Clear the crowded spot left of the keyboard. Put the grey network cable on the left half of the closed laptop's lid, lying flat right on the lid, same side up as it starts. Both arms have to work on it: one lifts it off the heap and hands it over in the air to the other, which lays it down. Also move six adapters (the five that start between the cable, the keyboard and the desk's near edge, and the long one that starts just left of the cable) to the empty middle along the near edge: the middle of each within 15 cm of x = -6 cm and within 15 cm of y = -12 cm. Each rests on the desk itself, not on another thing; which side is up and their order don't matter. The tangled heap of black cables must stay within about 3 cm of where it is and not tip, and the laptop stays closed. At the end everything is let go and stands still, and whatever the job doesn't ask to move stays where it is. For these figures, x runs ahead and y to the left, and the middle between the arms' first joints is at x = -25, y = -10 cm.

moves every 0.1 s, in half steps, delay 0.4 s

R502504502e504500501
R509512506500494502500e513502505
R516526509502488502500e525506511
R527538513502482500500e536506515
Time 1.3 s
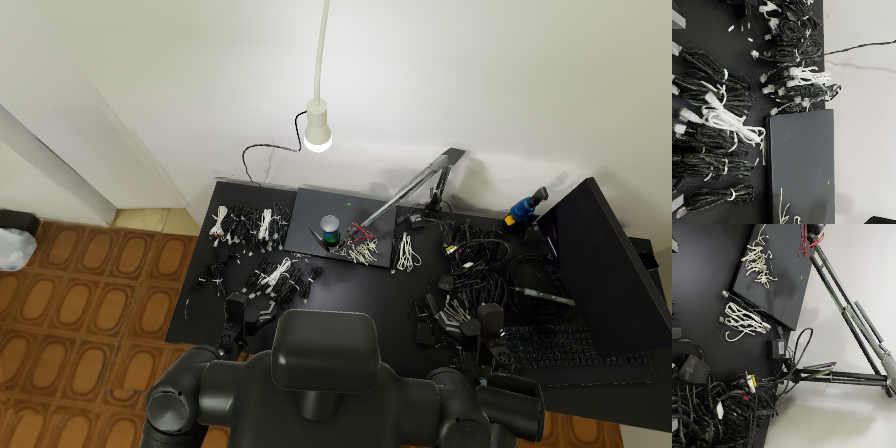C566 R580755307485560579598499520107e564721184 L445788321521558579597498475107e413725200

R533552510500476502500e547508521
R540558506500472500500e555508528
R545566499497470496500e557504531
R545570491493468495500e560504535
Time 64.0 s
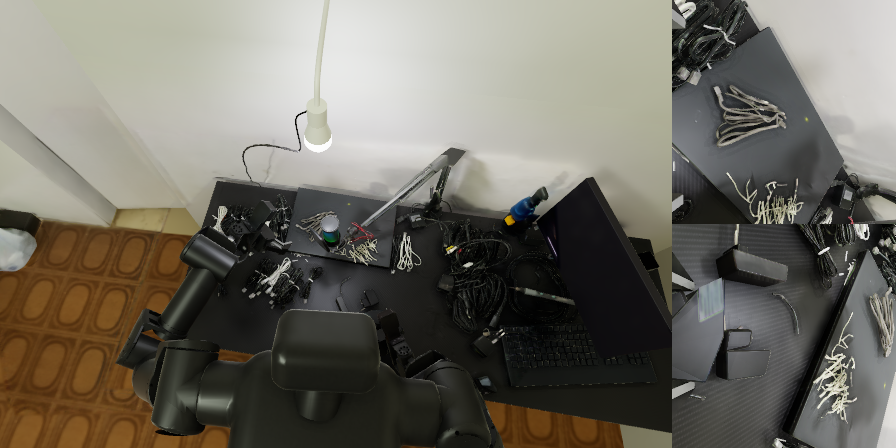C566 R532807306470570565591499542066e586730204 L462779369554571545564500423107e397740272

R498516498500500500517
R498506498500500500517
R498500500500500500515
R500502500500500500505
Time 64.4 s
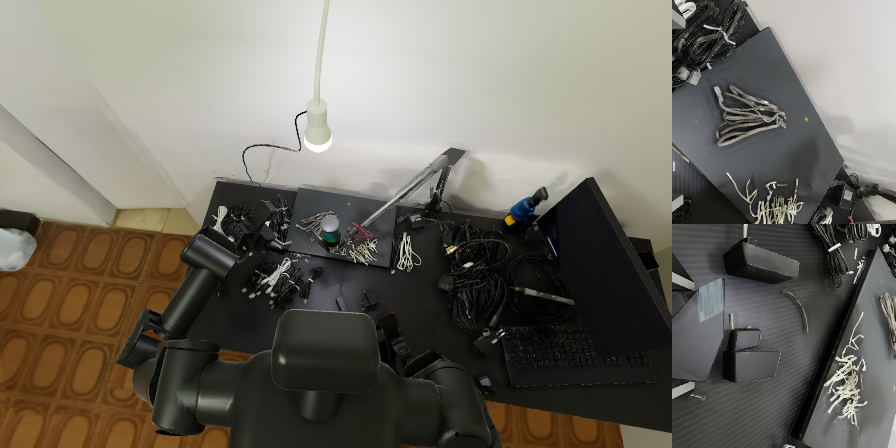C566 R532812306470571564590500543066e585731205 L462779369554571545564500423107e397740272

hold
hold
hold
R502456491
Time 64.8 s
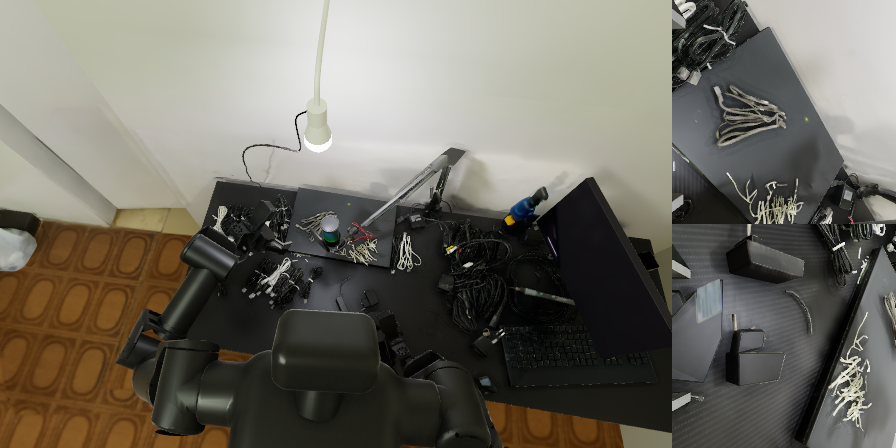C566 R531812306470571564590500543082e585731205 L462779369554571545564500423107e397740272

R505412485
R529390480502498500472
R548394474500496500472
R535440483500496498480
R513482493502498498495
hold
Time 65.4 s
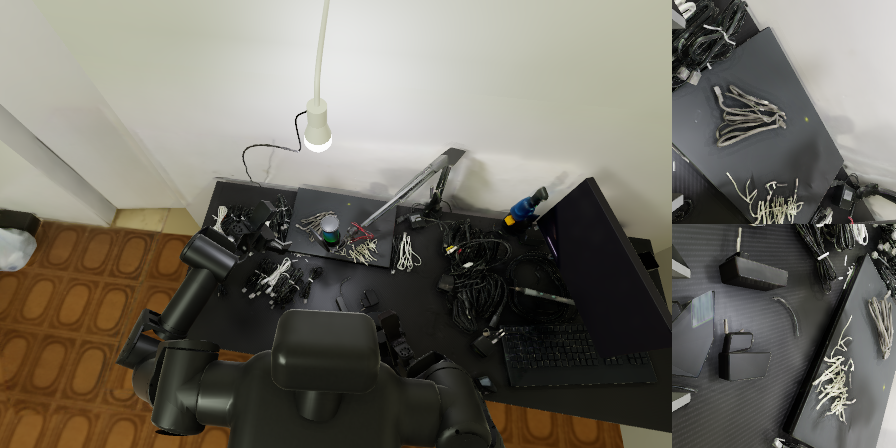C566 R532801304469571564590500543078e588727202 L462779369554571545564500423107e397740272

hold
hold
hold
R506502501e500500498
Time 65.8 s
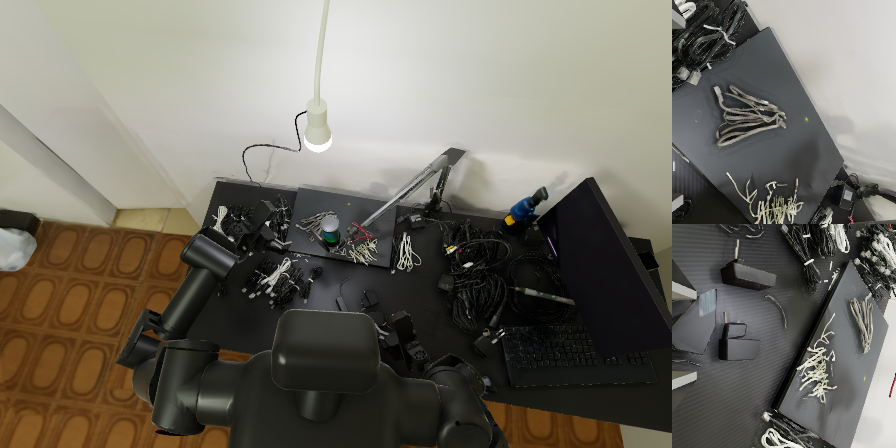C566 R537791301469571564590500544055e593718198 L462779369554571545564500423107e397740272

R521514504498502502500e497498495
R544528505499504504500e494494491
R572538502501504506500e493490485
R596546493501504506500e492484479
R621548481501504504500e489482476
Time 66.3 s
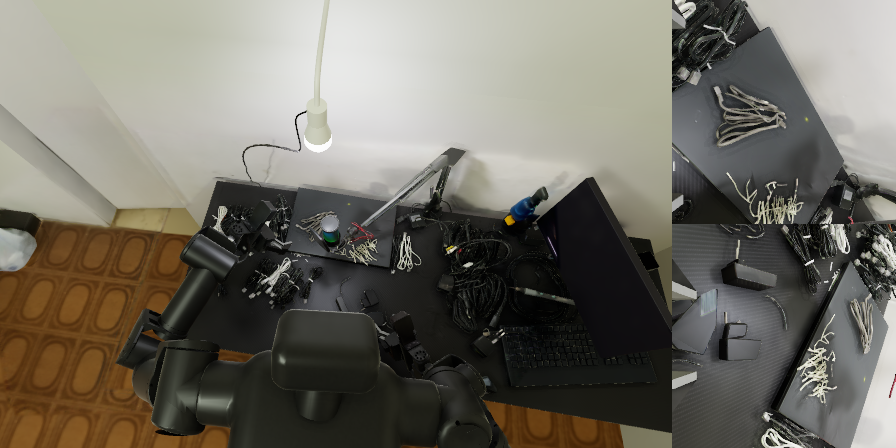C566 R538792302468570563589501545055e593717198 L462779369554571545564500423107e397740272

R640542465e489480474
R654534446502502500500e489476474
R661522426502500498500e486474472
R661512408499498494500e487474474
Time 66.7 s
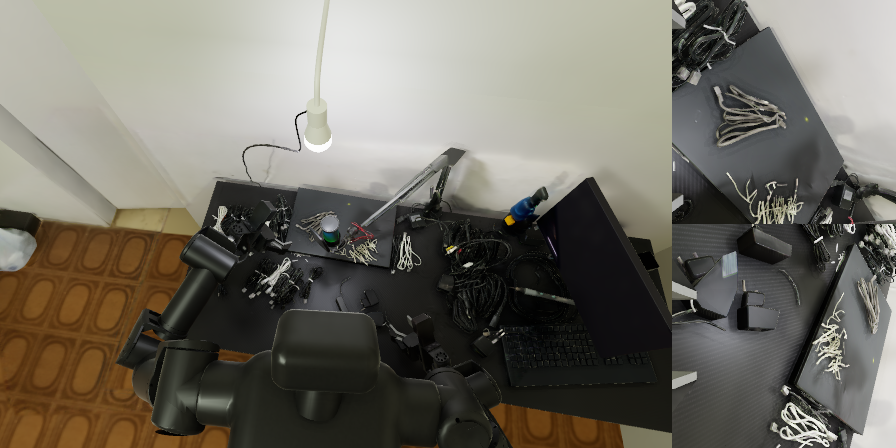C566 R555799301464567565590505544055e592715194 L462779369554571545564500423107e397740272

R652498395498496492500e487472476
R636488386498496490500e489472478
R616480387496496491500e490474480
R591478398494496491500e491478484
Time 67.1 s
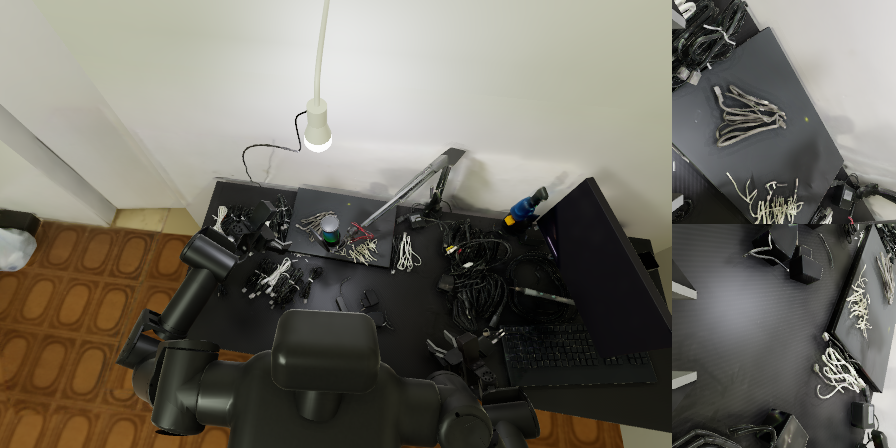C566 R585803287462566565588505547055e589710189 L462779369554571545564500423107e397740272

R568480421496496493500e493484487
R541488451e496492493
R518496480e497496496
R505498495
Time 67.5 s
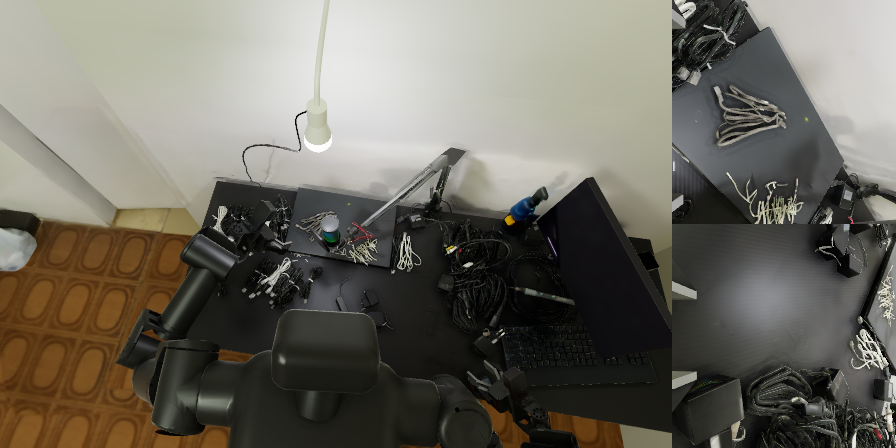C566 R608799265463569562586501551055e587705185 L462779369554571545564500423107e397740272

hold
hold
hold
R498512502
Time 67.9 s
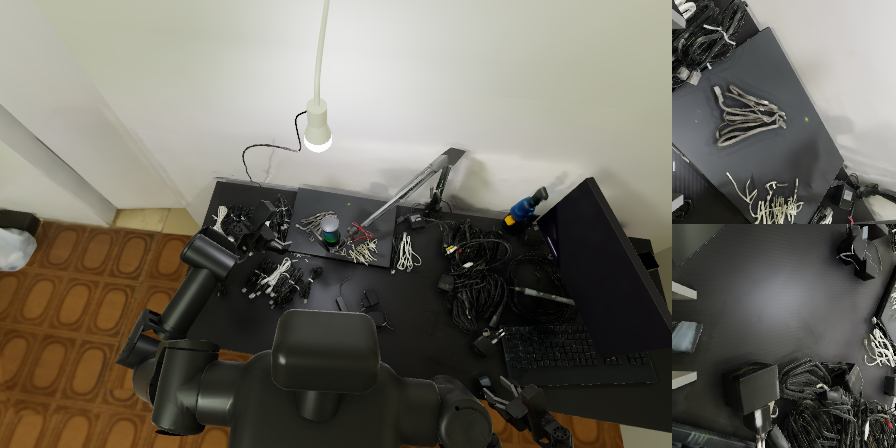C566 R613798259463570561585500552055e587704184 L462779369554571545564500423107e397740272

R495522507
R492530512
R494528511500498498500
R496528511
R494528511
R494528511
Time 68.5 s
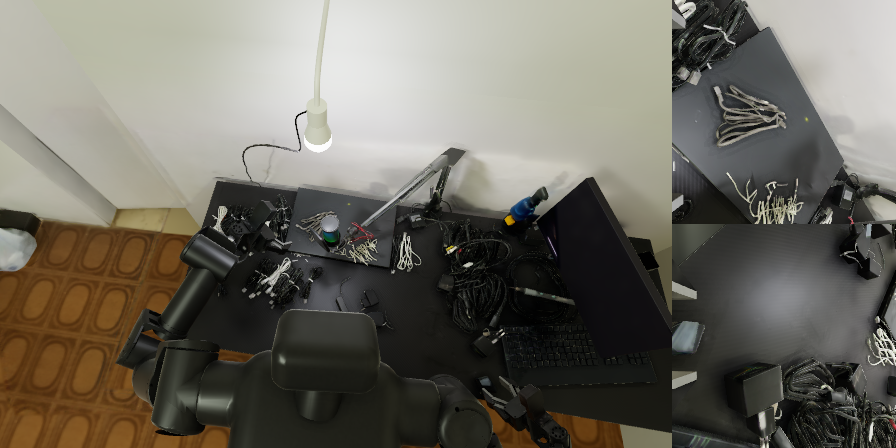C566 R613800260463570561586500552055e587706185 L462779369554571545564500423107e397740272

R496518509
R496518509
R496526509
R496520509
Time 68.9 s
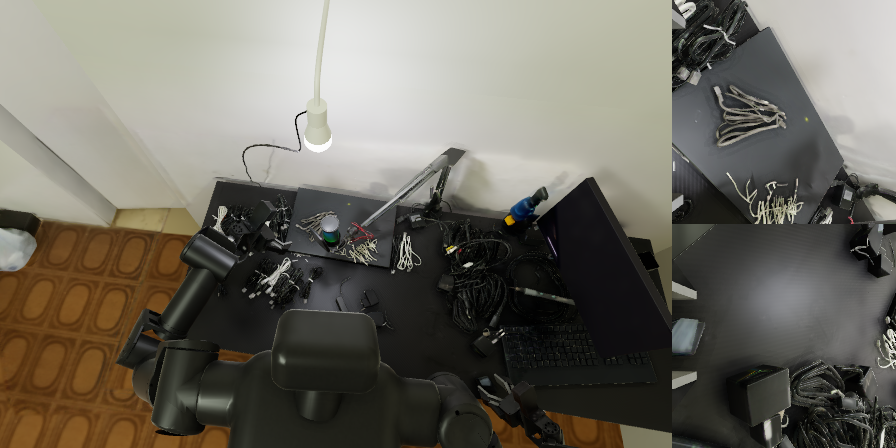C566 R612807261464571560585499552055e587710188 L462779369554571545564500423107e397740272

R497508507500498500460
R499502504500498500460
R498502502500500500460
R498502500500500500470
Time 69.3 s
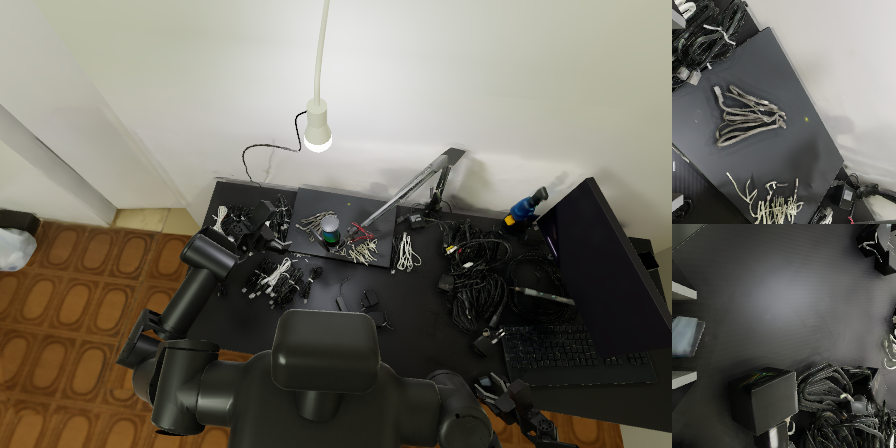C566 R611810263464571560585499552055e587713189 L462779369554571545564500423107e397740272

R498502500500500500470
R498502500500500500470
R498482500
R498464500
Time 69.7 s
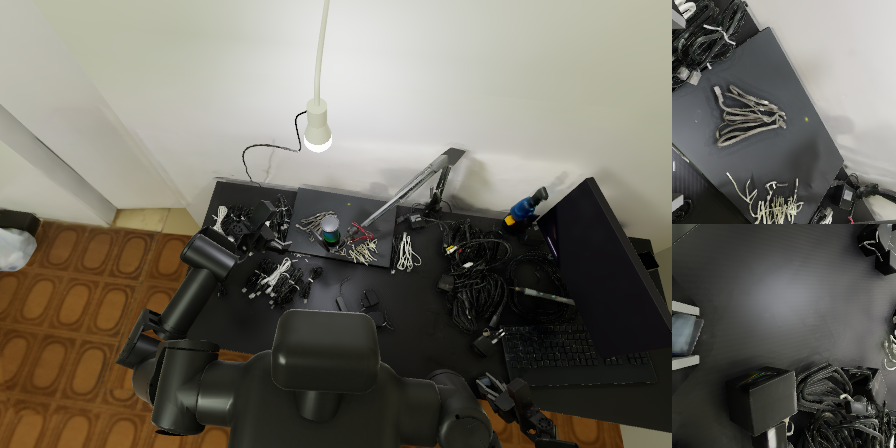C566 R611810263463571560585499553031e587713190 L462779369554571545564500423107e397740272

R502440500
R504430499
R504414499
R502404498
R502438498
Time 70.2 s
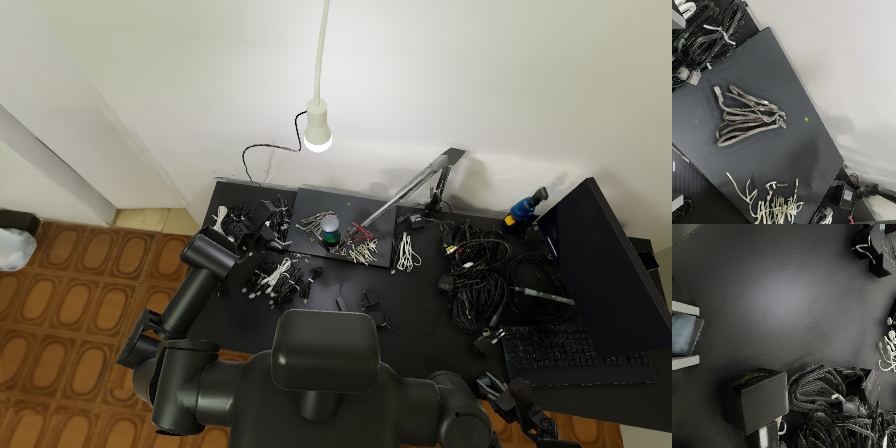C566 R611806263463571560585500553031e587709188 L462779369554571545564500423107e397740272

R502480498
hold
hold
hold
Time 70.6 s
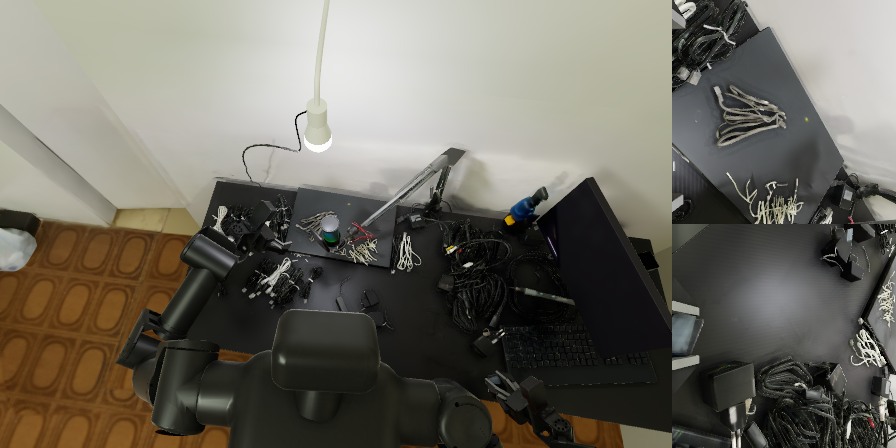C566 R611789263463571560585499553031e587699182 L462779369554571545564500423107e397740272

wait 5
R491504504e500502502
R467520517498500502490e503506504
R433542530497500507490e503514505
R397554544496500509490e504522509
R367558550495498507490e502524512
R341554551497496507490e502526512
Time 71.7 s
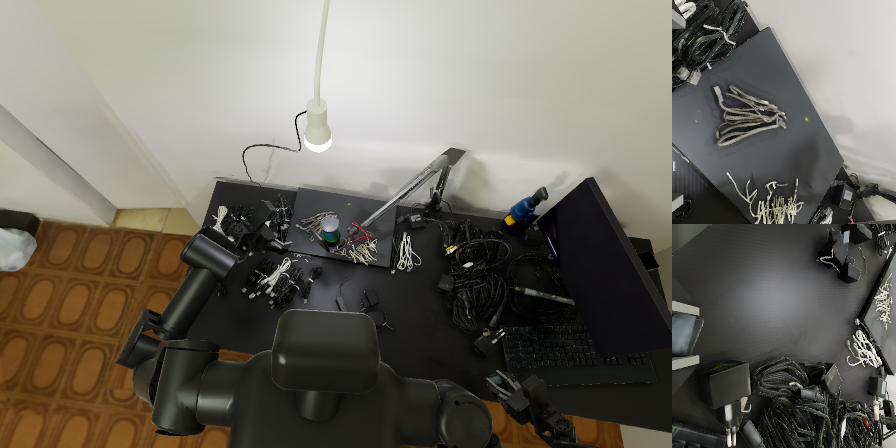C566 R610790264463571560585499553031e586697182 L462779369554571545564500423107e397740272

R326544548499496504490e503528514
R319526541e503528514
R321506534e503526514
R334490526502496502490e503526514
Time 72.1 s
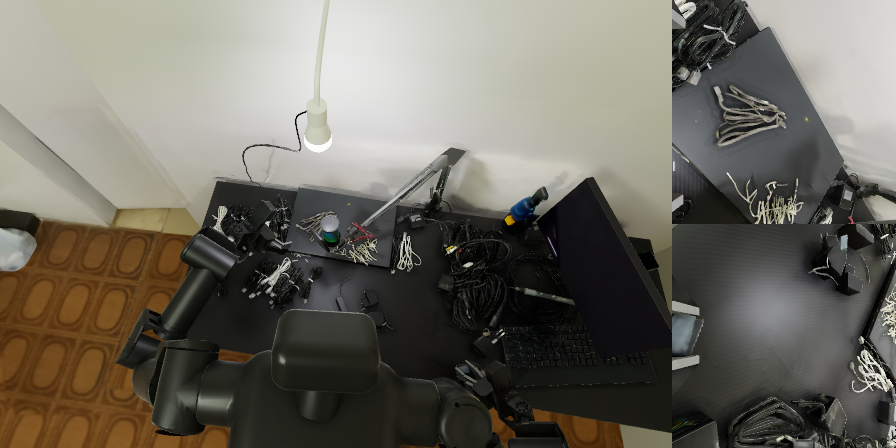C566 R589801272462572558585504552031e587701183 L462779369554571545564500423107e397740272

R353476518504496499490e503522514
R374466512506498499490e502518512
R400464508506498499490e502514510
R427468505e502512508
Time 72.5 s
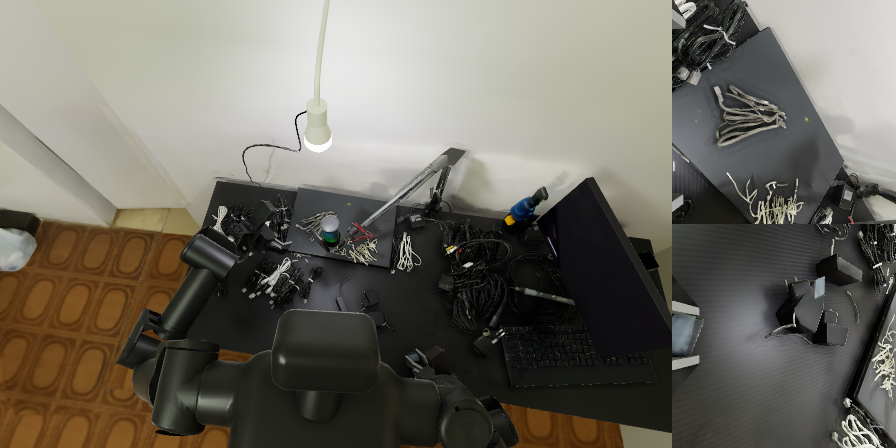C566 R551805281462572558585503553031e587707186 L462779369554571545564500423107e397740272

R458478503502500500490e501506504
R482490502e500502502
R494498499
hold
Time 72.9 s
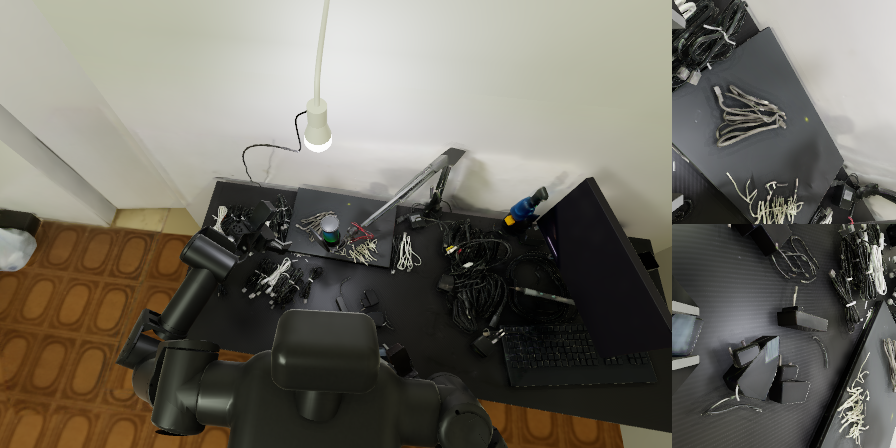C566 R531799282462571559585500553031e588710188 L462779369554571545564500423107e397740272

hold
hold
R500512500
R500524500
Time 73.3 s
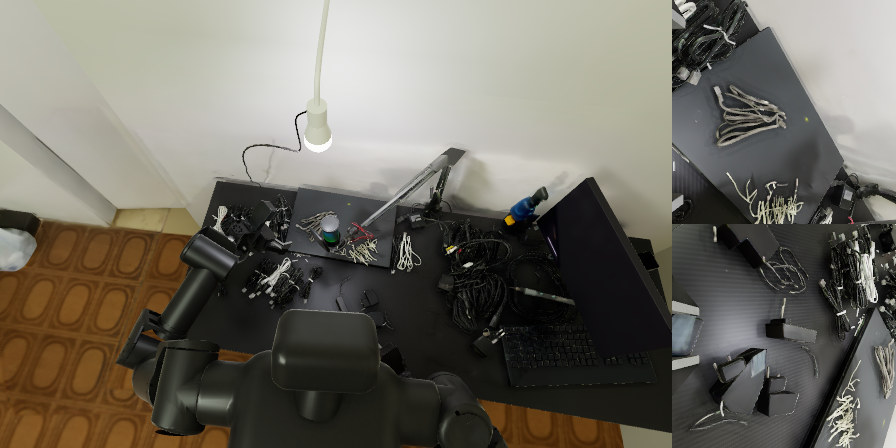C566 R529798282463571560585500553031e588711188 L462779369554571545564500423107e397740272

R500532500
R498526500
R498526500
R498530500
R498528498
R498526498
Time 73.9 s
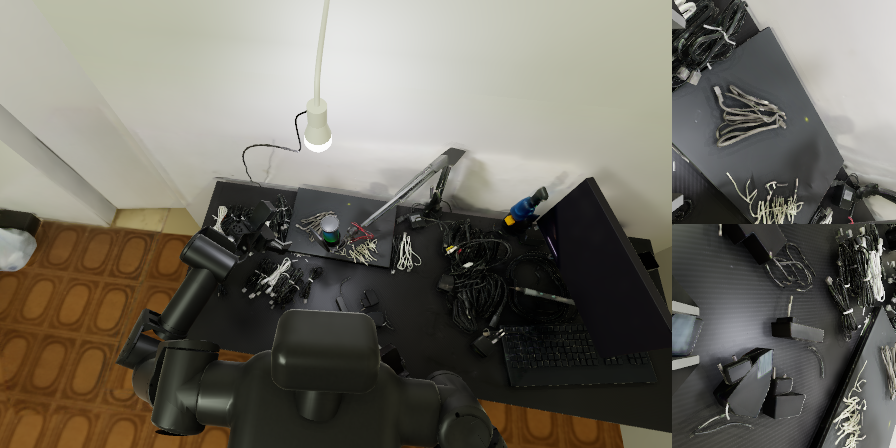C566 R529802283463571560585499553031e587713189 L462779369554571545564500423107e397740272

R500528500
R500518500500498500517
R498506500502498500517
R498502498500500500514
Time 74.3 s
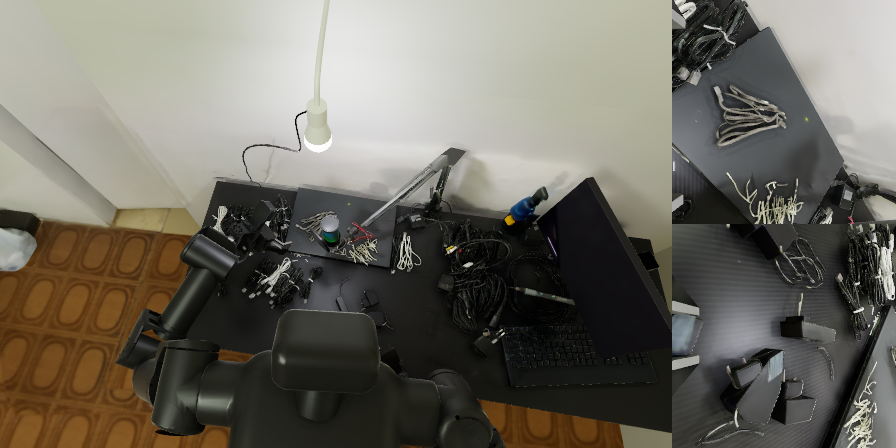C566 R529808283463571560585499553031e585716190 L462779369554571545564500423107e397740272

R499504496
hold
hold
hold
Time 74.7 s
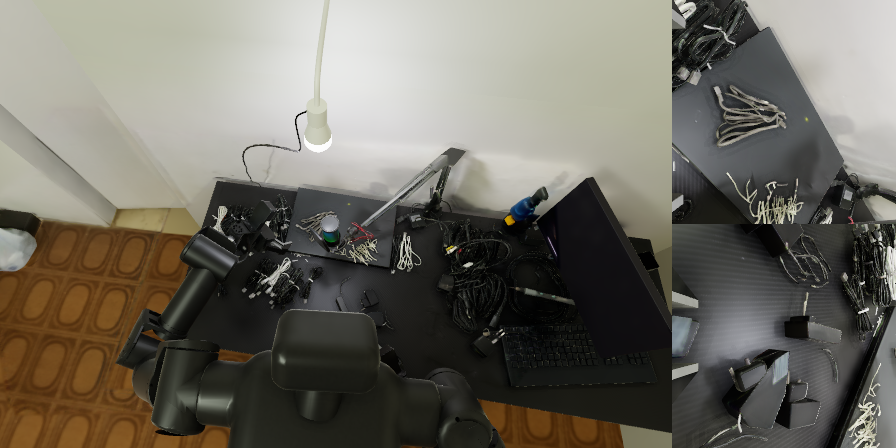C566 R529810283462570560584499554045e585717191 L462779369554571545564500423107e397740272

R505462493
R509424486
R535404491502514500528
R555400497500530500528
R538442496498522498518
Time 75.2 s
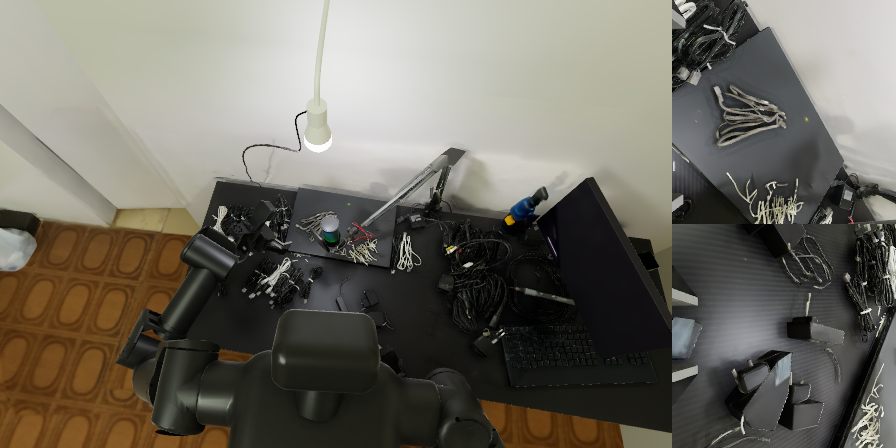C566 R529808282463571560585500553046e585714189 L462779369554571545564500423107e397740272

R513482495500506498500
R504500497
hold
R504502499
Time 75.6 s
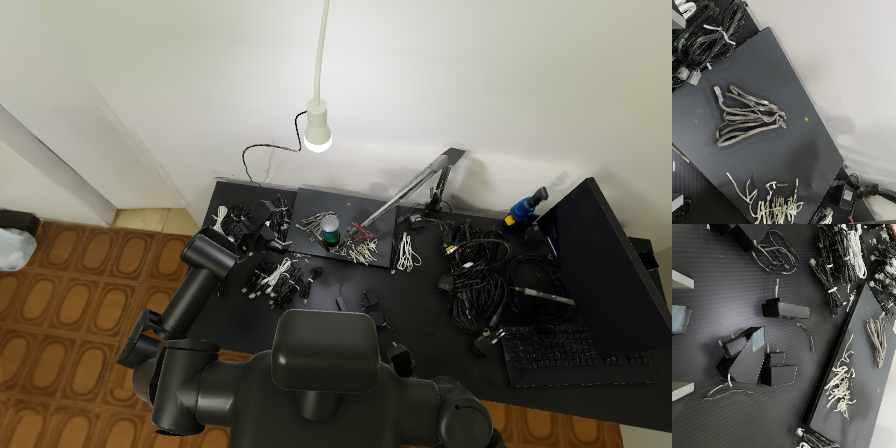C566 R536790282471570565591500541073e587703184 L462779369554571545564500423107e397740272

R504502499
hold
hold
hold
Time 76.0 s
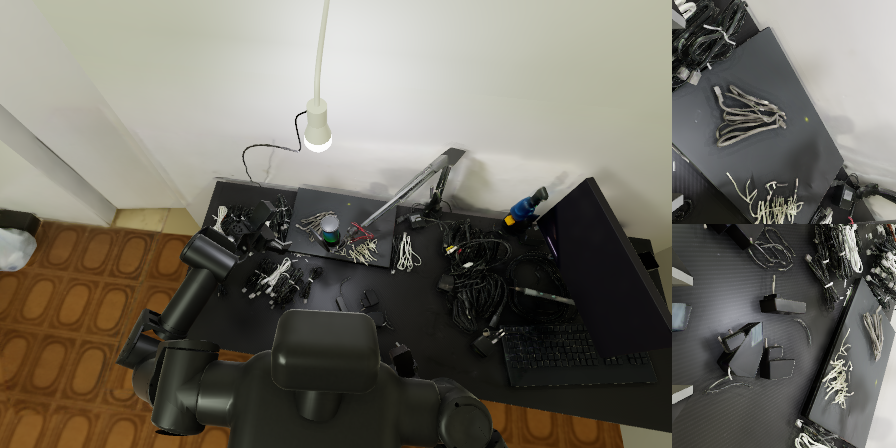C566 R536790281471570565591500541073e586702183 L462779369554571545564500423107e397740272

hold
R509502504500504500500e498502500
R532506518500514498500e492508500
R566512533499528494500e483518497
R597514547500542492500e477526497
R623514550501552494500e471532498
R642512545499560494500e467536499
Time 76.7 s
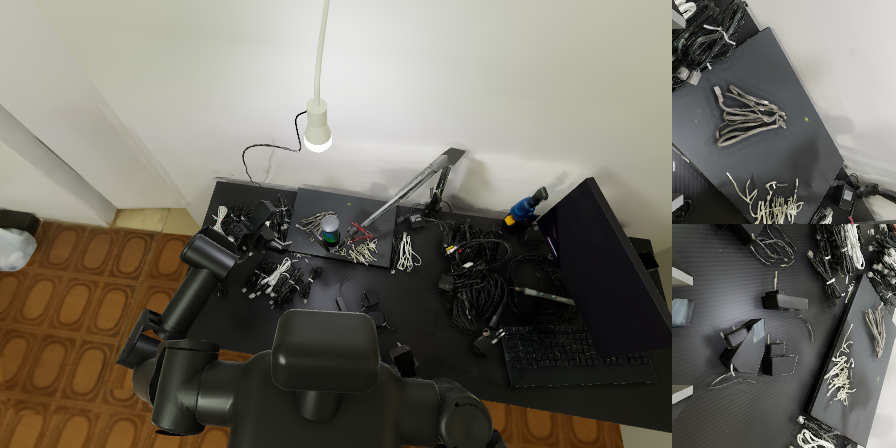C566 R538790282473571565592499539073e586702183 L462779369554571545564500423107e397740272

R652510532497566495500e462540502
R651506520497568496500e460542504
R646504503496568501500e458544506
R631502490496566503500e457542509
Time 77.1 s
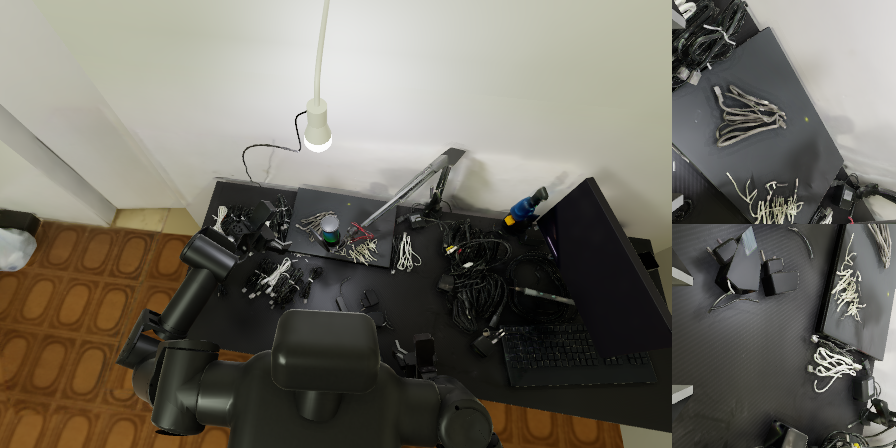C566 R563794291503573568600495501073e580708183 L462779369554571545564500423107e397740272

R612502479497562507500e457540511
R588502472496554511500e462536512
R571500469496548511500e466532513
R552500475498540509500e472528512
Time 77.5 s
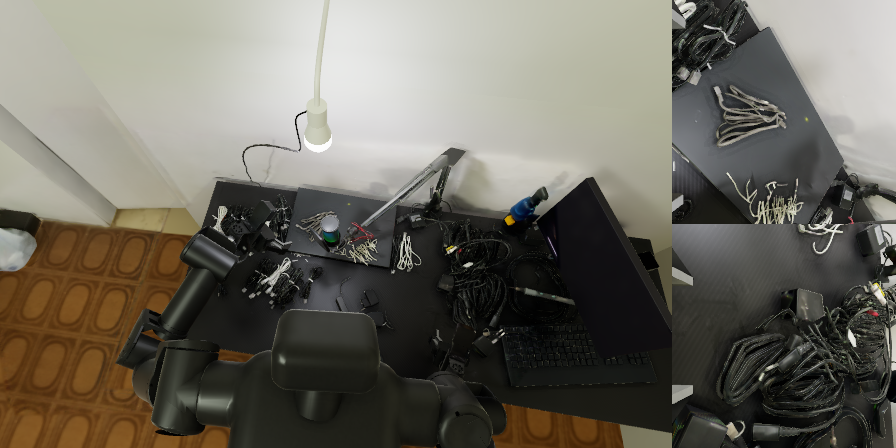C566 R592796291534576556588494453073e572716184 L462779369554571545564500423107e397740272

R533500481500528508500e478520511
R516500491499516506500e487512507
R507500496500506502500e495506503
hold
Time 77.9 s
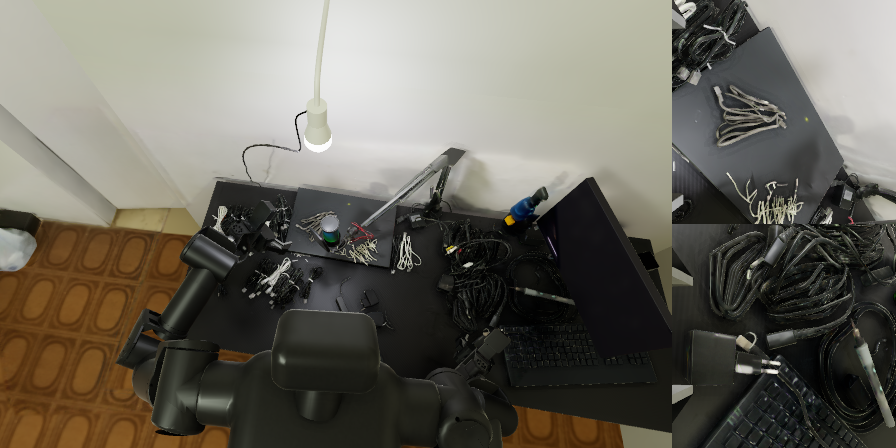C566 R607797284545581538567498426073e565722185 L462779369554571545564500423107e397740272

hold
hold
hold
R503510504
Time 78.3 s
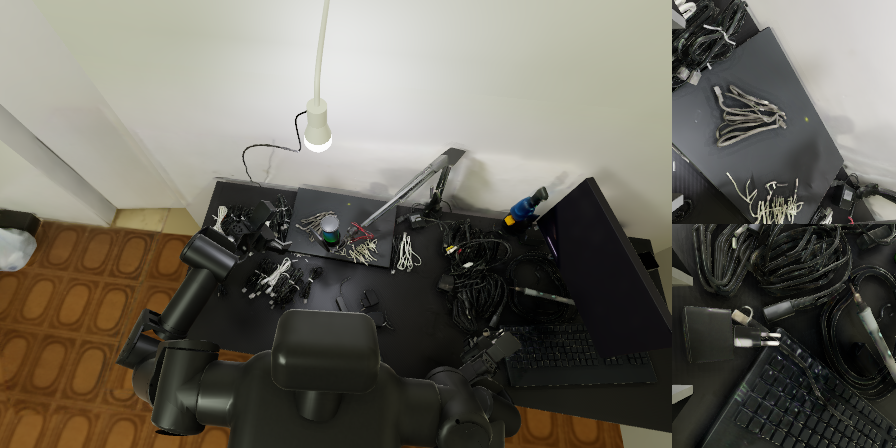C566 R609797283546582535562499421073e563724186 L462779369554571545564500423107e397740272

R507522507
R508526511e539498510
R507526513e549494508
R505524505
R503526505
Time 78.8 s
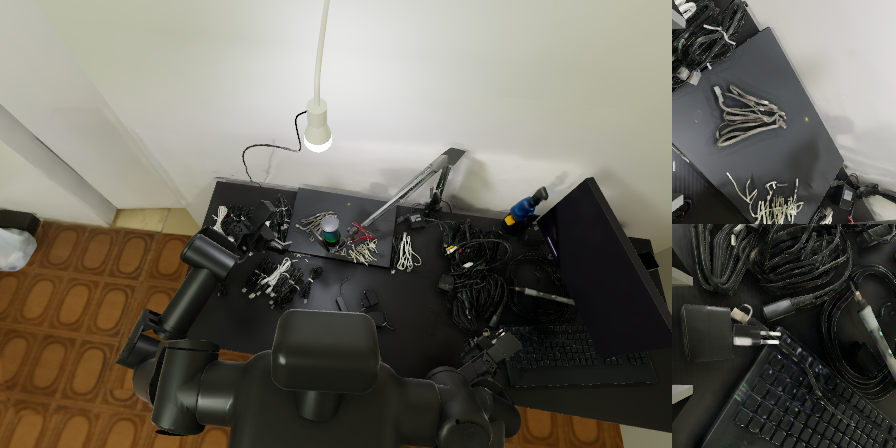C566 R610798283546582535561500421073e564724187 L462779369554571545564500423107e397740272

R506524511
R507526513e528504515
R502514510500500500460e526498509
R498506502498498500460
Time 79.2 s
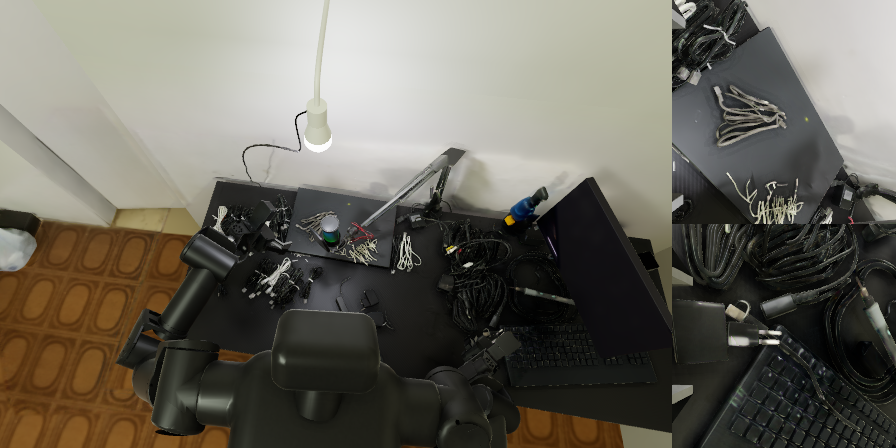C566 R613804284546582535561500421073e570724189 L462779369554571545564500423107e397740272

R496502501500498502460
R498502500500500500460
R498502500500500500460
R498500500500500500460
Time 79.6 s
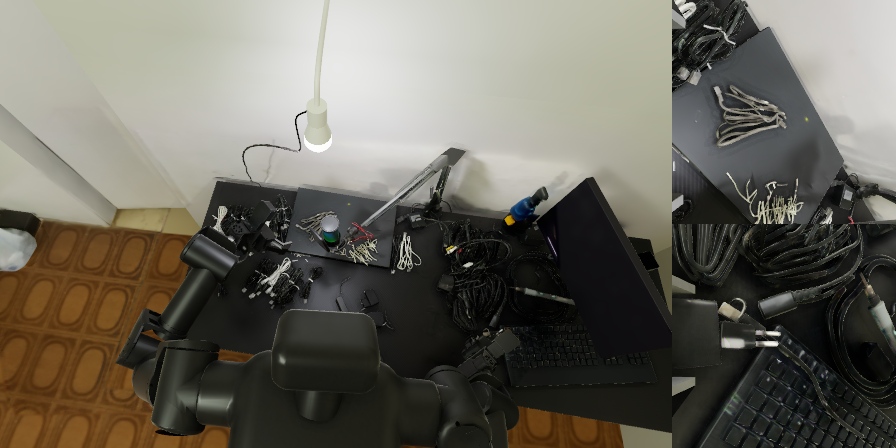C566 R614807286546582535561500421058e573725191 L462779369554571545564500423107e397740272

R494482501
R490462500
R490440502
R490430502
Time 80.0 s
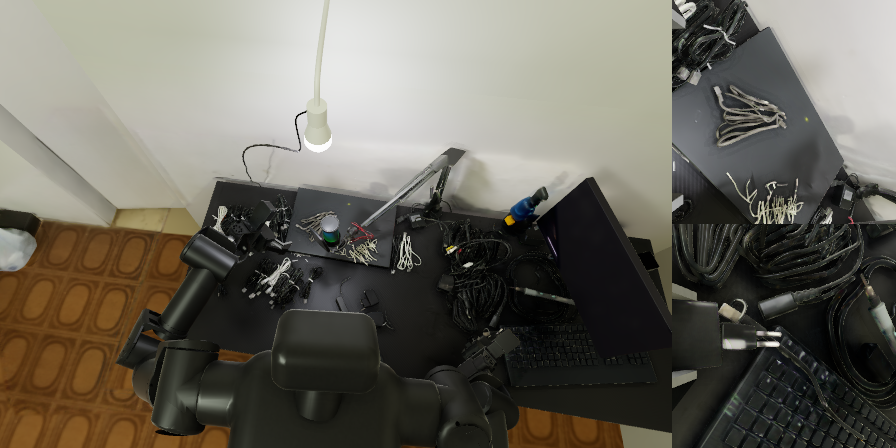C566 R614807286546582535562500421053e573724190 L462779369554571545564500423107e397740272

R495414503e521464481
R502402502e527458482
R507436503
R507478503
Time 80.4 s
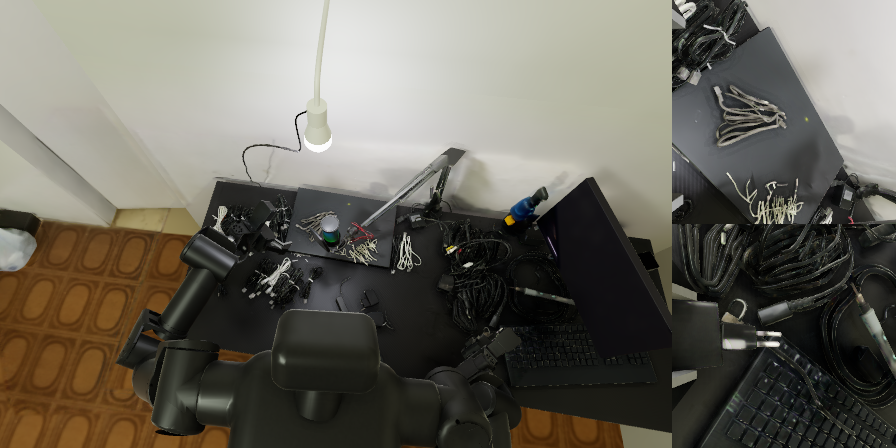C566 R611797286545582535562500421053e574721188 L462779369554571545564500423107e397740272

hold
hold
hold
hold
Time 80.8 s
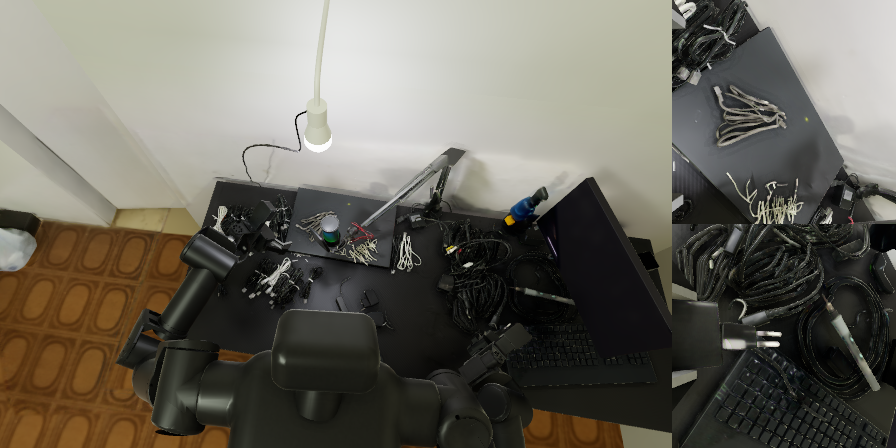C566 R611785286545582536562500421053e577716186 L462779369554571545564500423107e397740272

R486496509500490498490e510492500
R440494528499464494490e535476501
R374496542499432494490e560456506
R320500531498412498490e574442511
R298502500497410505490e573438518
R313500475496424509490e562448522
R373500469494450509490e540466516
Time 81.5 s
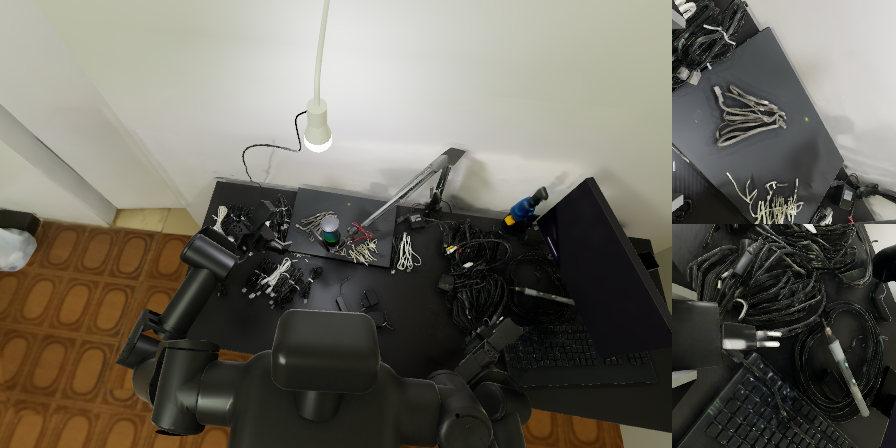C566 R600784292539580546579497439053e584711187 L462779369554571545564500423107e397740272

R443500481497480507490e516486507
R487500495
R496500499
hold
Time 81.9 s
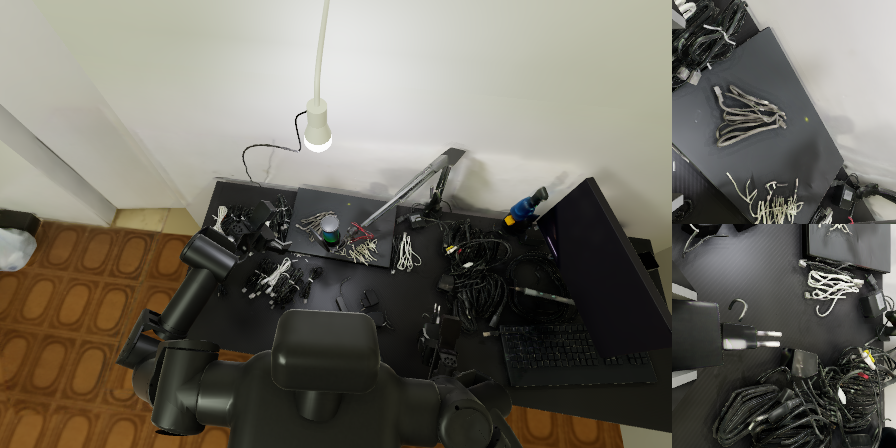C566 R565784290508582557599499488053e595702190 L462779369554571545564500423107e397740272

hold
R488502500500496502490e501506504
R464508505501488504490e502520512
R433514512501478506490e505538524
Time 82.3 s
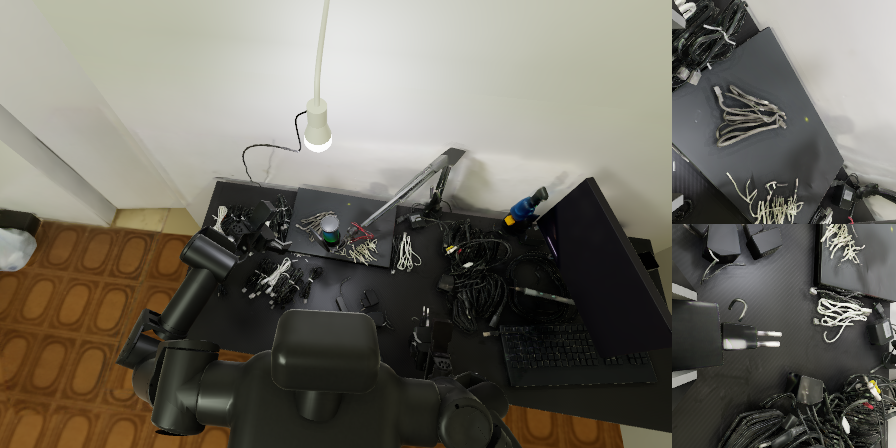C566 R564784290506582558599500489053e596702191 L462779369554571545564500423107e397740272

R406516517502468508490e505554536
R385516515502460510490e507562545
R378516511504454507490e509564555
R380516502503450504490e509562564
R391516494502450500490e510556567
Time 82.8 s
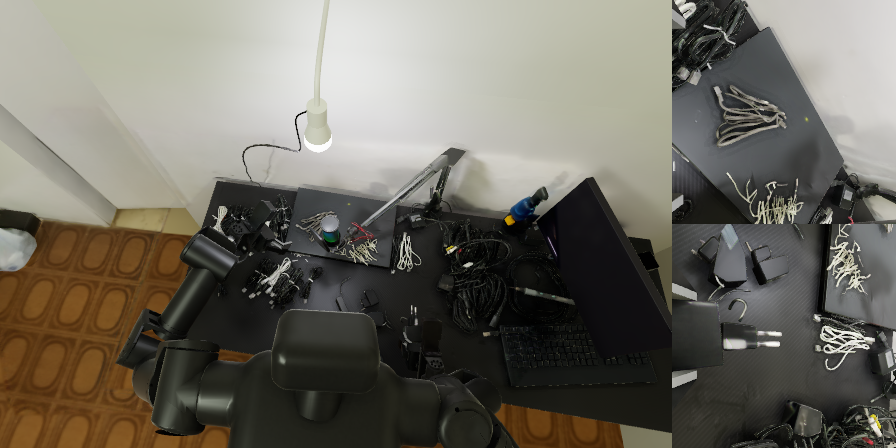C566 R552786291495581558600503504053e597707195 L462779369554571545564500423107e397740272

R408516490504452497490e510548567
R425518485503454495490e511538563
R447518482500462492490e509528555
R467514486500472492490e507520544
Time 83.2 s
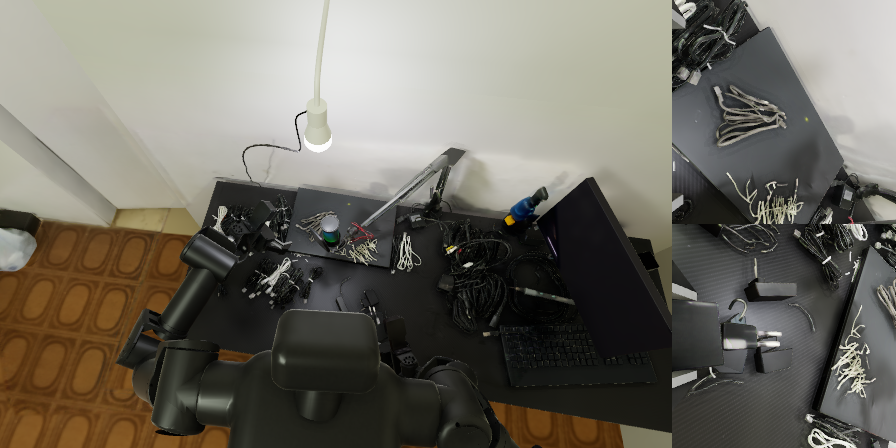C566 R528790291474581553592505538053e599718206 L462779369554571545564500423107e397740272

R480508494501482496490e505510525
R493504497502492500490e502502510
hold
hold
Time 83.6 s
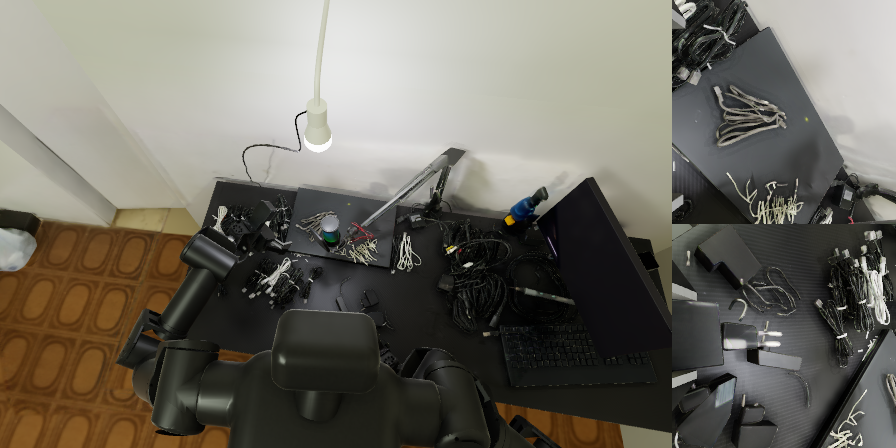C566 R517794287464582545579500562053e601725216 L462779369554571545564500423107e397740272

hold
hold
R498512500
R498524500
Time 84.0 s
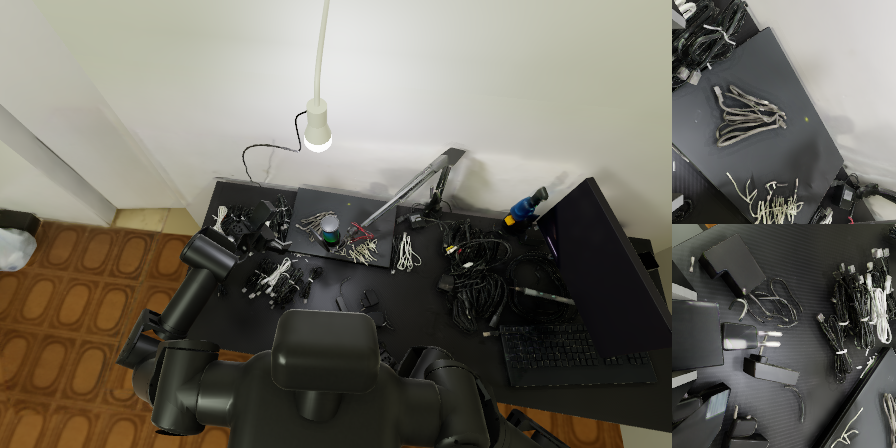C566 R516794287463581545576499565053e601725218 L462779369554571545564500423107e397740272

R498528500498502498490
R498524500
R498524502
R500528500
R500528500
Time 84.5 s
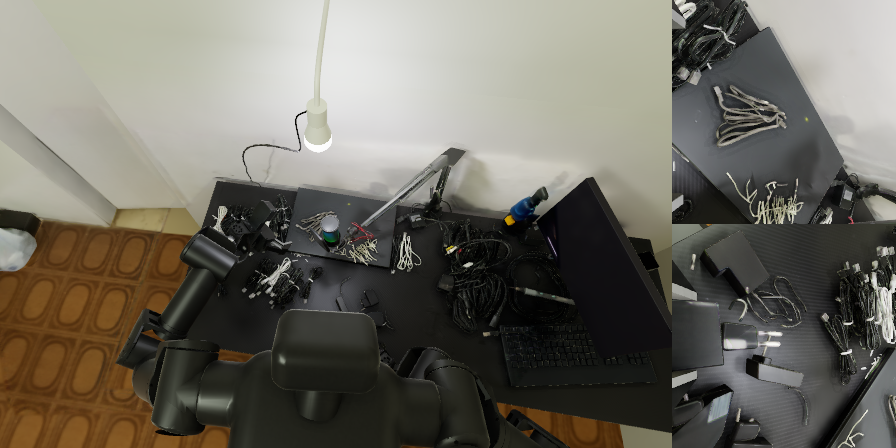C566 R516797287463582544576500564053e601726218 L462779369554571545564500423107e397740272

R498526500
R498526500
R498516500500500500517
R498504500500500500517
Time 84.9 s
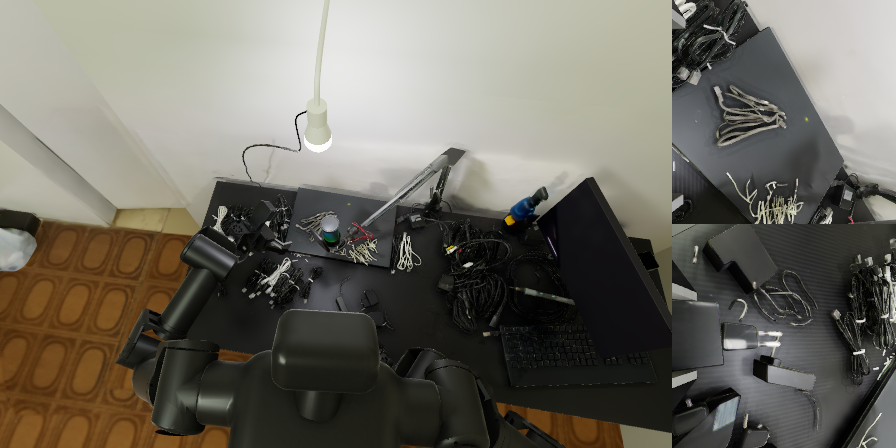C566 R516803287464582544577500564053e599727218 L462779369554571545564500423107e397740272

R498498502500500502514
hold
hold
hold
